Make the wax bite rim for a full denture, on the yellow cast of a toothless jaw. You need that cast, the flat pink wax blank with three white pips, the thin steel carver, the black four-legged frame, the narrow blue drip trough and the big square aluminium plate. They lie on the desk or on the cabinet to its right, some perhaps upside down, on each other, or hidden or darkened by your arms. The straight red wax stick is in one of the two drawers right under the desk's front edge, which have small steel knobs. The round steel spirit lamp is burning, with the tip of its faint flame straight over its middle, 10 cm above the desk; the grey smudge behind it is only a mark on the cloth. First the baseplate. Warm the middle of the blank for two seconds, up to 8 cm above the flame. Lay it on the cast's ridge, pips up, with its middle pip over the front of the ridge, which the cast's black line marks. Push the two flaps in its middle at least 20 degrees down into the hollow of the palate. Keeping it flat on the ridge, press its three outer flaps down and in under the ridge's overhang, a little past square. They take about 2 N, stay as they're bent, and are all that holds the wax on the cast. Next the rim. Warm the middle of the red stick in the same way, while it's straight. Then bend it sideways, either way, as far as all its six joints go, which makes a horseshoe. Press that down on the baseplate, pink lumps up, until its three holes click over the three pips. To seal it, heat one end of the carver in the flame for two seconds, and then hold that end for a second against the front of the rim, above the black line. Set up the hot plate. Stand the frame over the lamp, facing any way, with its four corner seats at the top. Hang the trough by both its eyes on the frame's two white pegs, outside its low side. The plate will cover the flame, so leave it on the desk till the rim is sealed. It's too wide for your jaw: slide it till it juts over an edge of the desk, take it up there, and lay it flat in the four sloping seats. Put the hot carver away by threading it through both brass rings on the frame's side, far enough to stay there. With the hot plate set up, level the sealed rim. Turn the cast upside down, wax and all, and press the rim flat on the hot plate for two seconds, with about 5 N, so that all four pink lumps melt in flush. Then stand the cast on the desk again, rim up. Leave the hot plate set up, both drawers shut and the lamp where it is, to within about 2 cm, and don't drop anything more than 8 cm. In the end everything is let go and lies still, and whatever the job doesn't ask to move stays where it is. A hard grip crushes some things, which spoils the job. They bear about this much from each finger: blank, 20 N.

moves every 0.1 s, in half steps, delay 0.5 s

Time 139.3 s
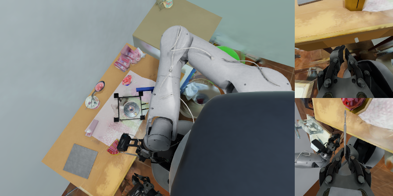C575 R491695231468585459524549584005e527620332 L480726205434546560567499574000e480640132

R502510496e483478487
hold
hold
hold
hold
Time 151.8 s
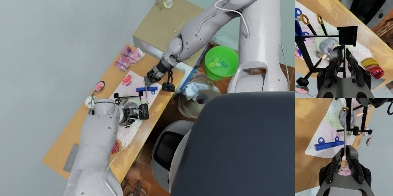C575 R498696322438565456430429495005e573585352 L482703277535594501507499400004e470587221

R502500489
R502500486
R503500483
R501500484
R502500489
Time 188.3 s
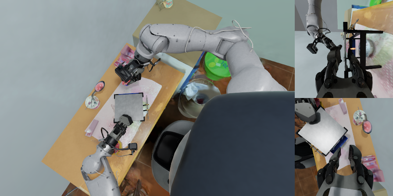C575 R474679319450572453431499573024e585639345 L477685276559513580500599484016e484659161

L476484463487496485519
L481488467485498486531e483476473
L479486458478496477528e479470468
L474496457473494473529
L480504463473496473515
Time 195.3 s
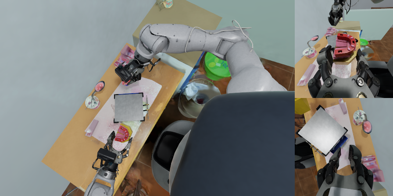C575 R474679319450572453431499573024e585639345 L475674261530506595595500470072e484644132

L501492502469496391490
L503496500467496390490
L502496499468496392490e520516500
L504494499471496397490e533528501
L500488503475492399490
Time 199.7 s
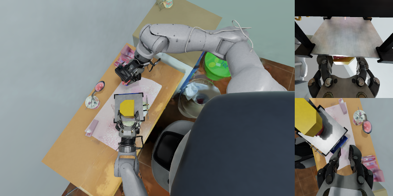C575 R474679319450572453431499573024e585639345 L478675285502490599400502502072e509667151

L500510500
L502508499
L502508499
L502508499
L500508500
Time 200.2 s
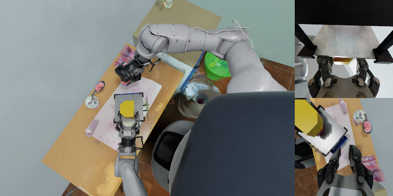C575 R474679319450572453431499573024e585639345 L478677285502489599400502502072e509667151

L500506500
L500504500
hold
hold
hold
hold
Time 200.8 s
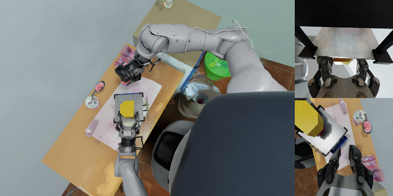C575 R474679319450572453431499573024e585639345 L478677285502490599400502502072e509667152

hold
L500502500502500499490
L502502499504500499490
L502502499
L499502498504500499490
L500502500500500497490
L500502500496500498490
L500502500494500499490
hold
L502500499498500501490
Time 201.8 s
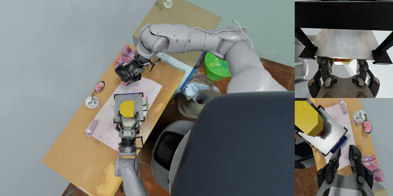C575 R474679319450572453431499573024e585639345 L478677285502487599400502502072e509667152

L502502499497500502490
L500502497500500500490
hold
L500502497506500501490
L500500497
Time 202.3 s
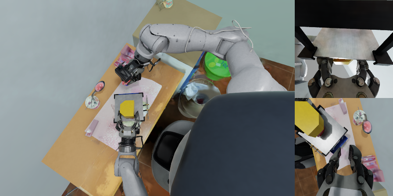C575 R474679319450572453431499573024e585639345 L478677285502491600400503502072e509667152

hold
hold
hold
hold
L500484500
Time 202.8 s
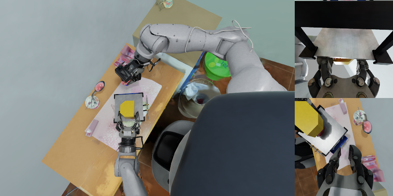C575 R474679319450572453431499573024e585639345 L478677285502489599400502502072e509667152

L501466502
L501464477497508502490
L497464452494516505490
L491476434489518505490
L493478430491520504490e479470448
L495482446494516505490e484476465
L494484448494516505490
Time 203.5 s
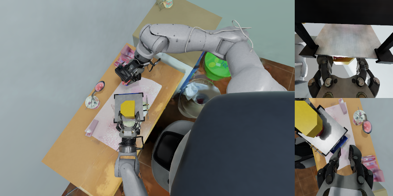C575 R474679319450572453431499573024e585639345 L480675283505492600400503505072e508665149

L498484437492520503490
L491484447494514505490
L493486478512508546490e476476481
L498486497530506587490e486490495
L504488502533508602490
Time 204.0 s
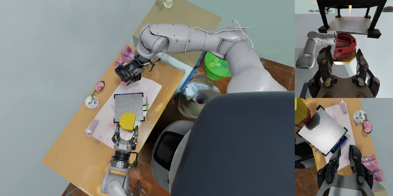C575 R474679319450572453431499573024e585639345 L480673267523503597403502523072e502658138

L506490501533508602490
L504490499531510599490
L504492499531508599490e509510508
L503492500532508598490e518518511
L501490504534506597490
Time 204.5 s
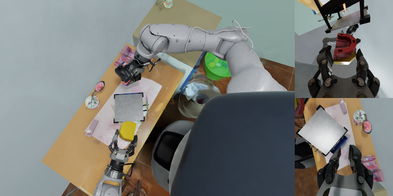C575 R474679319450572453431499573024e585639345 L478673260527507596417451526072e498653132

L500490503532506598490
L501492502532506598490
L501492502532506598490e526522515
L500492503532506598490e538530522
L497490502531504596490
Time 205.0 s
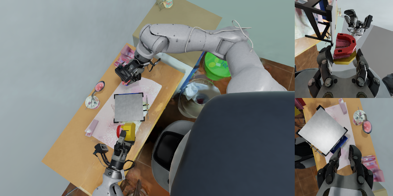C575 R474679319450572453431499573024e585639345 L478673260528505596495400507072e499654133

L497490502531504596490
L500488503534504597490
L498488504535504598490
L483512490520510565490
L475538473506520538490
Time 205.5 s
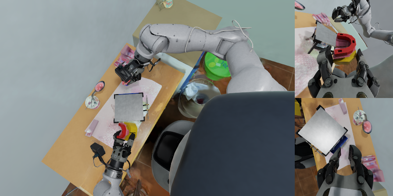C575 R474679319450572453431499573024e585639345 L477673261529505595577439480072e503658136

L467558469492518516490e400450479
L463556470490516507490
L467554472492518506490
L464554474492516506490
L464554474490516507490
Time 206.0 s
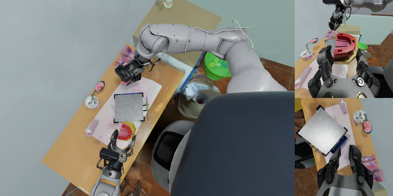C575 R474679319450572453431499573024e585639345 L475676259534505594594498466072e504659140

L463552473490516507490
L462550476492516506490
L463550477492514506490
L470544483494514505490
L473534487495512504490
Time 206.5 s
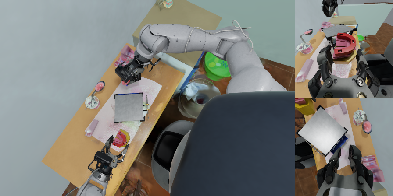C575 R474679319450572453431499573024e585639345 L467691251547514587588500452072e484650140

L477528492495508504490e471488541
L482516496497506502490
L489514495
L491514502500504503490
L494514502
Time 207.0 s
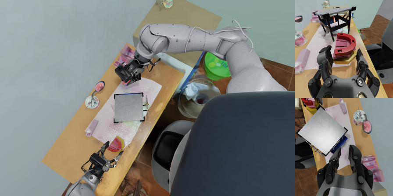C575 R474679319450572453431499573024e585639345 L459704244557521579581499441071e473646150

L495508504
L495504504
L498506504
L498508507
L499508506
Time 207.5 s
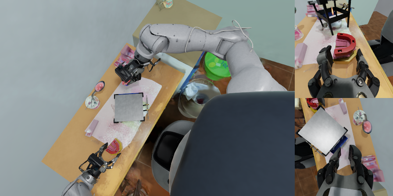C575 R474679319450572453431499573024e585639345 L457709242560524576579499438071e470645156

L500502507
L501502504e506508508
L501502504
L501500504
hold
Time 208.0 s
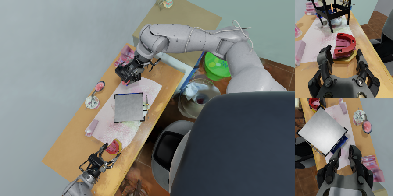C575 R474679319450572453431499573024e585639345 L456711242560524577579499439071e470645159

hold
hold
hold
L501500502500502500522
L501500502500502500522
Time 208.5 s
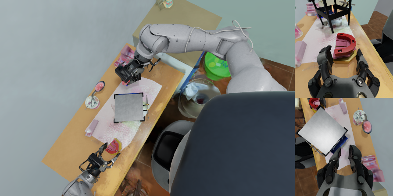C575 R474679319450572453431499573024e585639345 L456711242560523577579500439071e470646160

L498500501500502500518
L497498500
hold
hold
hold
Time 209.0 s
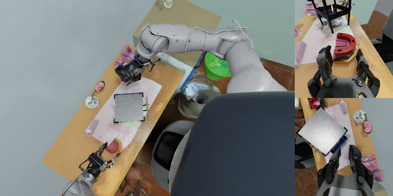C575 R474679319450572453431499573024e585639345 L456712242561524576578499438088e470646160

L494480495
L489462488
L481442481
L482430479
L481422477503498500500
L481420477504500499500
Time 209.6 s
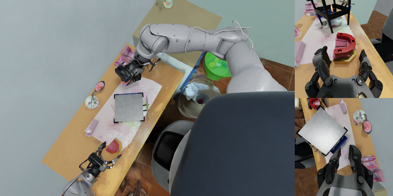C575 R474679319450572453431499573024e585639345 L456711242561524575578499437091e469645159

L491456484
L498488494
hold
hold
hold
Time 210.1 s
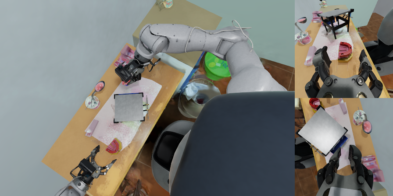C575 R474679319450572453431499573024e585639345 L451693237560522577579500438091e467638149

hold
hold
hold
hold
hold
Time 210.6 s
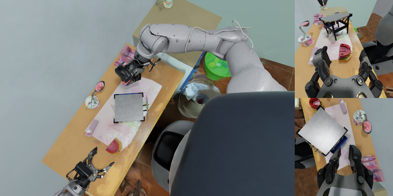C575 R474679319450572453431499573024e585639345 L451691236561522576578500438091e466634147

hold
hold
hold
hold
hold
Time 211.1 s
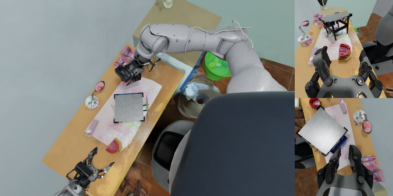C575 R474679319450572453431499573024e585639345 L451692236561522576578500438091e466634147

done
